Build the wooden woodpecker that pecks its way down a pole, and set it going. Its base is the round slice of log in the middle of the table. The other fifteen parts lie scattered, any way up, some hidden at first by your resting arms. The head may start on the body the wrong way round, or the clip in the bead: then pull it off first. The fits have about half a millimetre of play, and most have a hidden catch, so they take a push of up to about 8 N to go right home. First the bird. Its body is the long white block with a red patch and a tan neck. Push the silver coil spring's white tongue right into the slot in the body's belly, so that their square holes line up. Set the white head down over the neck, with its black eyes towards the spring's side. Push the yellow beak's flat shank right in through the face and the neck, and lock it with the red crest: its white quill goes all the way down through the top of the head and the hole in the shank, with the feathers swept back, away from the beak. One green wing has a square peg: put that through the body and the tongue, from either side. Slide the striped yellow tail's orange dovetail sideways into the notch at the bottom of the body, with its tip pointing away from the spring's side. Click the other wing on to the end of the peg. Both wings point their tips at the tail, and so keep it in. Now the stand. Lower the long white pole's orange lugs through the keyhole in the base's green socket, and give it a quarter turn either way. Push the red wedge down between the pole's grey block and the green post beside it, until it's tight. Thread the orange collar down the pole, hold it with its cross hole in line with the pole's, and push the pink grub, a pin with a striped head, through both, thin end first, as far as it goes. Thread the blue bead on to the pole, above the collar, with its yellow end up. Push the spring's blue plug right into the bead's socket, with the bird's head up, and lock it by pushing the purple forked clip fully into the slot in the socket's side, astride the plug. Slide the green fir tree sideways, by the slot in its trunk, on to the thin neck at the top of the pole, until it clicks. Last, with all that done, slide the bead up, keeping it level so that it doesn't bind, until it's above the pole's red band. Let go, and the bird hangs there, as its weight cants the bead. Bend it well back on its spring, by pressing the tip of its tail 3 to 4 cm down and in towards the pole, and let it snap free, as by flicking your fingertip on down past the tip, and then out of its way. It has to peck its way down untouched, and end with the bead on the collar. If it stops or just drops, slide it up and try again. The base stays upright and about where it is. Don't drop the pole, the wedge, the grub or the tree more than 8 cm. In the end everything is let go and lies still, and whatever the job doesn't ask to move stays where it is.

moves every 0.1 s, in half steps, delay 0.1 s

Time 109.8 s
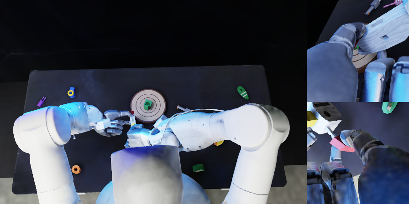C569 R482769313478588542598519512008e566665297 L475780338598510516497593463033e427676297

hold
R500502504
R499502511
R499502511
R498504508
R498504508
R499502506
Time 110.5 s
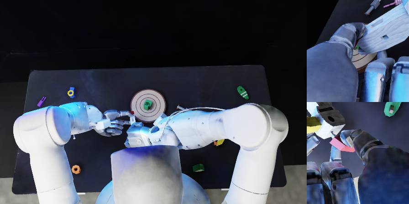C569 R481770315478588542598519512008e565666297 L475780338598510516497593463033e427676297

R499502506
R498502508
R498502508
R499502506
R499502506
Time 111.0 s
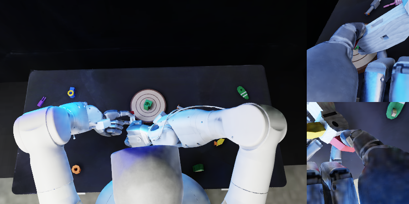C569 R481771317478588542598519512008e565667298 L475780338598510516497593463033e427676297

R498502508
R498502508
R500502509
R500502509 L503500497
R499502511 L503498497
